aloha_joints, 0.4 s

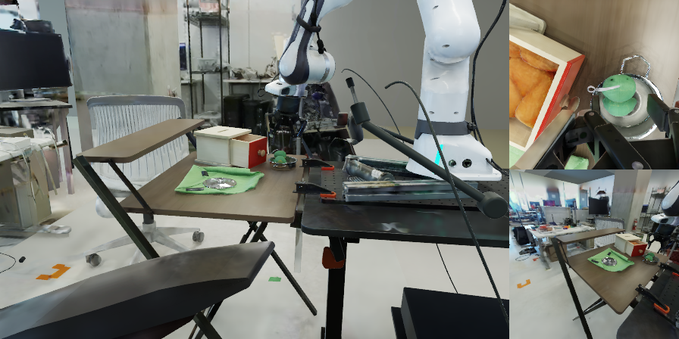R joints -6 17 -13 -148 19 174 -136, 444 -187 80, 16 -7 -98, -98 -16 -15, 55. Camera 248 1110 355, 21 -94 -27, -98 -22 0
[-0.111, 0.293, -0.222, -2.578, 0.335, 3.035, -2.369, 0.62]

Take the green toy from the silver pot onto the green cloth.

[-0.177, 0.374, -0.151, -2.542, 0.368, 3.081, -2.400, 0.63]
